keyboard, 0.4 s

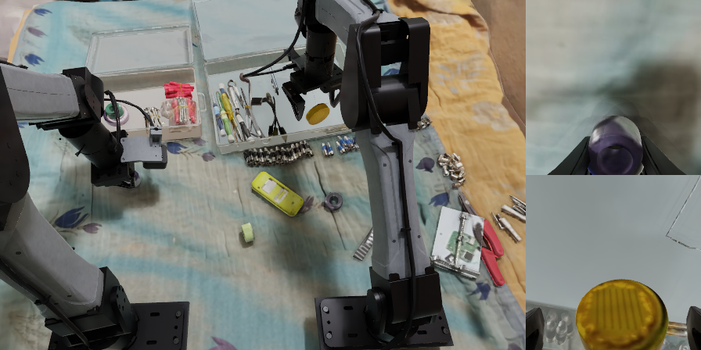R 129 585 513, 7 98 -16, 90 1 43, 90. L -262 603 340, 9 99 7, 22 5 -97, 30. Camera 638, 1 87 50, 100 -2 0

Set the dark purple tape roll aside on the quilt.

R> x1 L> x30
